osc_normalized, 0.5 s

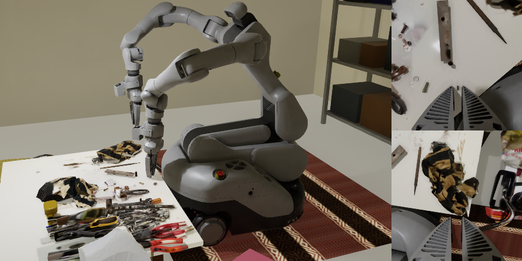R 430 -244 143, 0 0 -100, 25 -97 0, 21. L 415 90 18, 8 -5 -100, -57 -82 -1, 18. Base. Camera 670 1800 844, -24 -91 -34, -97 26 0

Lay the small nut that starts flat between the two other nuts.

[0.000, 0.000, 0.000, 0.000, 0.000, 0.000, 0.62, 0.183, 0.051, 0.249, 0.013, 0.013, -0.106, 0.68, 0.000, 0.000, 0.000]
